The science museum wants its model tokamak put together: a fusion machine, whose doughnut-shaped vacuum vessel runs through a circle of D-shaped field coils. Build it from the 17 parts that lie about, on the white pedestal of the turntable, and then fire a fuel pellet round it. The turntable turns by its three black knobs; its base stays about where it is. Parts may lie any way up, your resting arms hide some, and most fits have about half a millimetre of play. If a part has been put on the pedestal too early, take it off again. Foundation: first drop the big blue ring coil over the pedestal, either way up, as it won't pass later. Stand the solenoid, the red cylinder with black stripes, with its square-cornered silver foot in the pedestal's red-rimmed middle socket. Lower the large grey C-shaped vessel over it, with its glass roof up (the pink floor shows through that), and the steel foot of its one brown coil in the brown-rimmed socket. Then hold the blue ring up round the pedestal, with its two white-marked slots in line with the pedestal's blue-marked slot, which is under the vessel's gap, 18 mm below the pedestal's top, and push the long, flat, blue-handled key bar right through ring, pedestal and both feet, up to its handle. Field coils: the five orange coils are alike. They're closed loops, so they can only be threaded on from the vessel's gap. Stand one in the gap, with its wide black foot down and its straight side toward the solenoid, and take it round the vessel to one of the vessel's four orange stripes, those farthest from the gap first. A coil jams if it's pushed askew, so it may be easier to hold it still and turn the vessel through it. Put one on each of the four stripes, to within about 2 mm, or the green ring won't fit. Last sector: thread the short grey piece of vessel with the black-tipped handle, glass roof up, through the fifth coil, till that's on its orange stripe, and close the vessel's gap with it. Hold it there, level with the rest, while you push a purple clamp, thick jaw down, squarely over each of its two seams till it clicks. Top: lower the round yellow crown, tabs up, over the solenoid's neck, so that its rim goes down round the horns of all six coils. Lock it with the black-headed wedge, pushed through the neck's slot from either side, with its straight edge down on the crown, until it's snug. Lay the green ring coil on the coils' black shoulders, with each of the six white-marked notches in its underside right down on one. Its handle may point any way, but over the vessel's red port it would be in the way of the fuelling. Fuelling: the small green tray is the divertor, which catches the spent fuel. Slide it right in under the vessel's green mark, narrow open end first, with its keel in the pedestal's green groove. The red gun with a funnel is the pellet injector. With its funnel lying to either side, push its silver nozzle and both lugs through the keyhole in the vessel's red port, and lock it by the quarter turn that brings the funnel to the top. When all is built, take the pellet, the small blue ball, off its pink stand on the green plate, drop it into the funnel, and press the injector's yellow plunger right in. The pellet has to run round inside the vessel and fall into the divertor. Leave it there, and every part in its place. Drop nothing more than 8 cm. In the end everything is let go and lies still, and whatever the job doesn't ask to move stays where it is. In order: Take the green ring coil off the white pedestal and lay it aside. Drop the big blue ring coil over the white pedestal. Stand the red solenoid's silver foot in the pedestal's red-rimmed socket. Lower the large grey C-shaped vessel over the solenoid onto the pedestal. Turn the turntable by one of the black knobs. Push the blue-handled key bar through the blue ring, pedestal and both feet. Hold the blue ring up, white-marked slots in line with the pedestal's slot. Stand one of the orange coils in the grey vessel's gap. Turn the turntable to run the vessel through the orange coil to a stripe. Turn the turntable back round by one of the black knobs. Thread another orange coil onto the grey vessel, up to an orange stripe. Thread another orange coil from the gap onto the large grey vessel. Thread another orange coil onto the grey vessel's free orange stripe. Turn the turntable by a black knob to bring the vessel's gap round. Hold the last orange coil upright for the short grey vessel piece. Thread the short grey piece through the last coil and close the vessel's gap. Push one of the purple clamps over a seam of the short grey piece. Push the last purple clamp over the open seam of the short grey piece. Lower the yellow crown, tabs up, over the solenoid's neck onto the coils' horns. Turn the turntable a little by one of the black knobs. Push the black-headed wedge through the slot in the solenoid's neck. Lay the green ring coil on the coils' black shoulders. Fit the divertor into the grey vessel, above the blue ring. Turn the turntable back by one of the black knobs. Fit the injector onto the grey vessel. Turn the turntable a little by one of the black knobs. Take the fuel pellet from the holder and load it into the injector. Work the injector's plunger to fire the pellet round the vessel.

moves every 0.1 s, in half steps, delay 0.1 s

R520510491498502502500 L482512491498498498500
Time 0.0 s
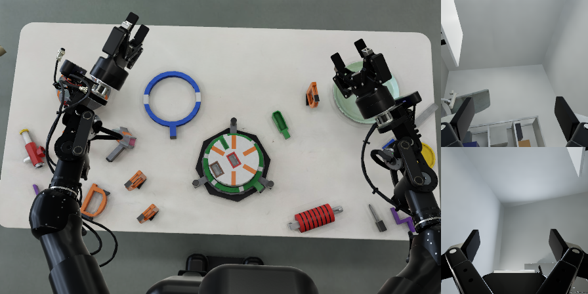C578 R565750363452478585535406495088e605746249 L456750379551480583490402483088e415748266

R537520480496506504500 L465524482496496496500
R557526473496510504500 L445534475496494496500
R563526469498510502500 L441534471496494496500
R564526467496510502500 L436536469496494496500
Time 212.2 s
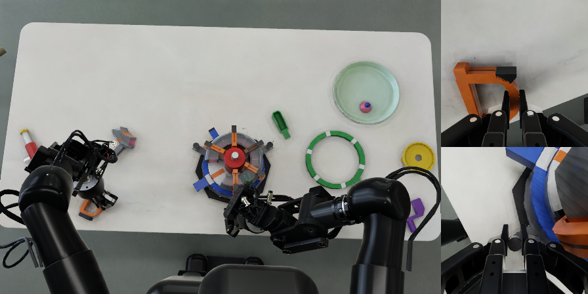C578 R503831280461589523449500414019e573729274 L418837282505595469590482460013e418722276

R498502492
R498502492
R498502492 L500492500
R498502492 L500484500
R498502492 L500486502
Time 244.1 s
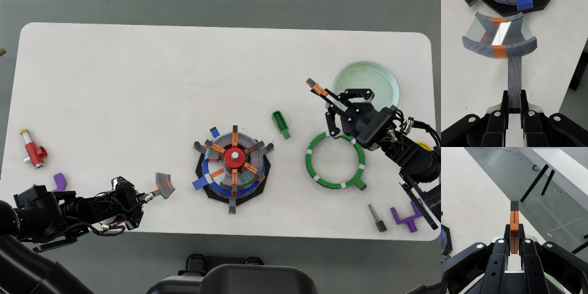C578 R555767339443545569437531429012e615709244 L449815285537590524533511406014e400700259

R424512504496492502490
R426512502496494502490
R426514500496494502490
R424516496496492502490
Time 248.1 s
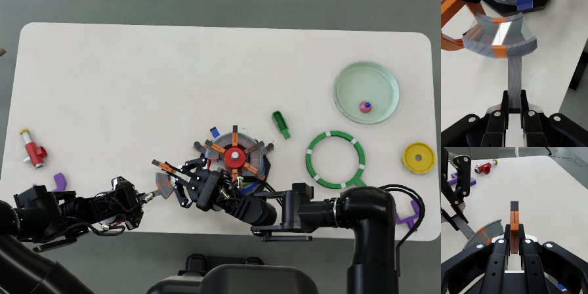C578 R466801300424548544457514411012e572742270 L449815285537590524533511406014e400700259

hold
hold
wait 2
L496498504500504502490
L492498508500508502490
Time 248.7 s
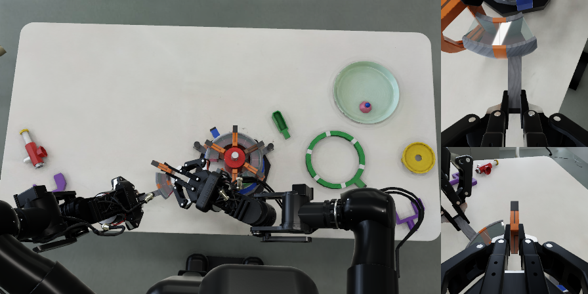C578 R466801300424548544457513411012e572743270 L449815285537590523533511406014e400700259

L491496514500508502490
L493496512500506502490
L495496512502508502490
L495498512502512502490
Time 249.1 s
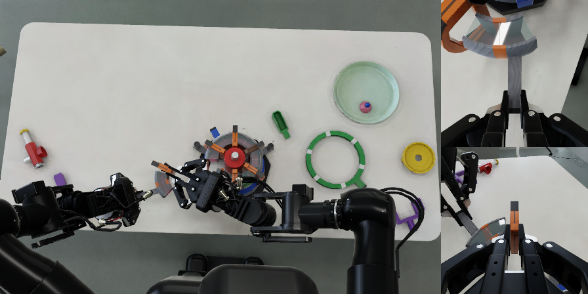C578 R466802300424548544457513411012e572743270 L447814286537591521528511405014e401699260

Re508512494 L495498514502512502490
Re508514492 L495498516502512502490
L497498514502510502490
L495496514502512502490
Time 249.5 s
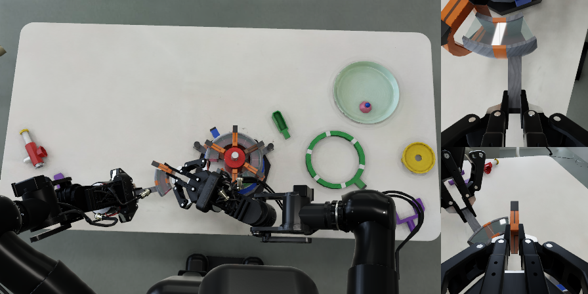C578 R466802300424548544457513411012e573745269 L446814289537591519519512403014e402699261

L497496514500514502490
L495496516500512502490
L497496516502512502490
L499496518502514502490
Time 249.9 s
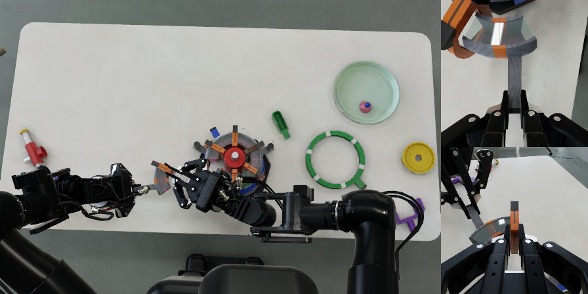C578 R466802300424548544457513411012e573745269 L445814291537591515511512401014e403698262

L499496518502514502490
Re506510494 L499498514502508500490
R500500500500500500514e508512494 L499498514502510500490
L499498514500512502490
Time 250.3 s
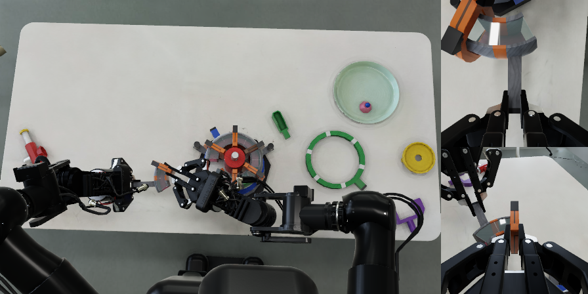C578 R466802300424548544457513411013e573746268 L445813294538592512502513401014e405698264

R502500500500500500496 L499496516500514502490
R502500500500500500489 L501498512502510502490
R500500500500500500492 L501498514502508502490
L501498514500512502490
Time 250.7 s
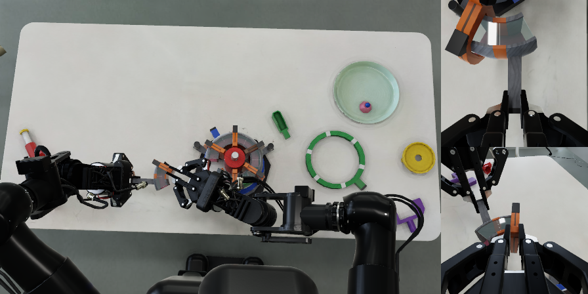C578 R466802300424548544457513411013e574746268 L444813296537592509494513401014e407699265

L501496516502514502490
L501498512502512500490
L501498512500512500490
L503498516500512502490
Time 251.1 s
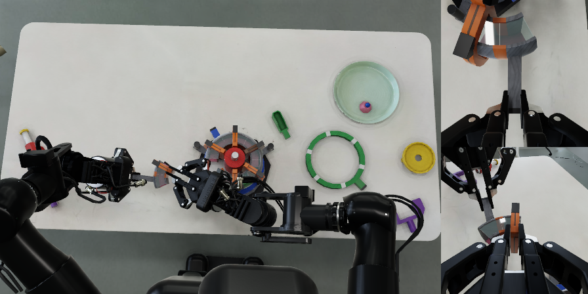C578 R466802300424548544457513411013e574747268 L444813299537593506485513402014e409699267

L503498518502514502490
Re506510494 L503498516502514502490
Re506512494 L503498514500512502490
L503498514500514502490
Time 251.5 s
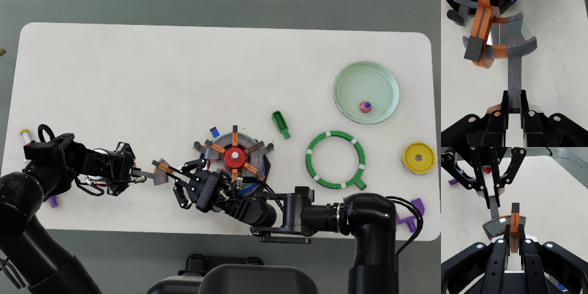C578 R466802300424548544457513411013e574747268 L444812301537593504477513404014e411700269

L503498516502514502490
L503498516502512502490
L503498514500514502490
L503498514500514502490e529500515
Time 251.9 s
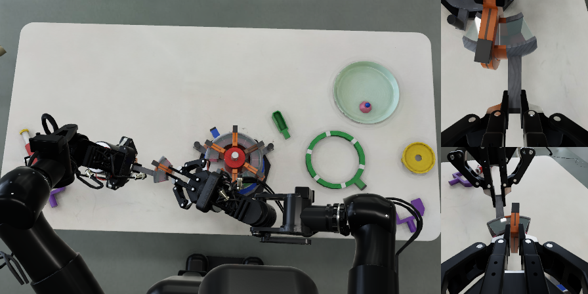C578 R466802300424548544457513411013e574748267 L445812304535594500467513407014e415701271

L505498516500514502490e531500517
L503496514502512502490
R500500500500500500487 L505496514502510502490
R500500498500500500487 L503498514500512502490
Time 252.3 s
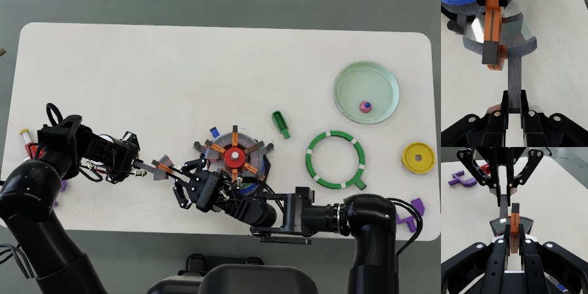C578 R466801300424548544457513411012e574748267 L446811307534594498460513409014e418701273

R500500498500500500488 L505498512500512500490
R500500500500500500488 L502498506
R500500500500500500488 L500496502e514492503
L500496502e512492503
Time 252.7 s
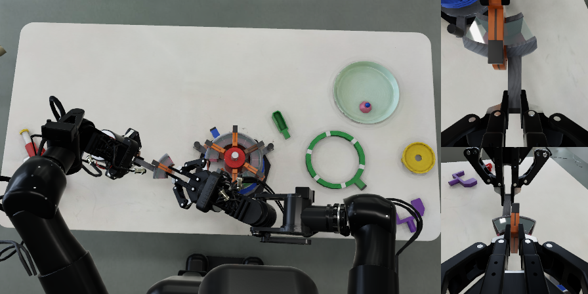C578 R466801300424547544457513411012e574748267 L446811308534594495455512412014e420702274

L500496502
hold
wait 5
R502502500500500500514
R502502500500500500509
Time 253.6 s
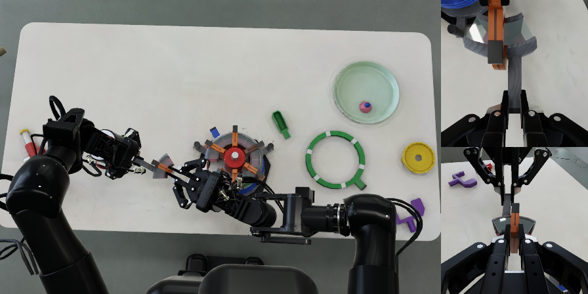C578 R466801300424547544457513411013e574748267 L446811308534594496454512412015e421701275

R500500500500500500506
hold
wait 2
R512490491
R525482485
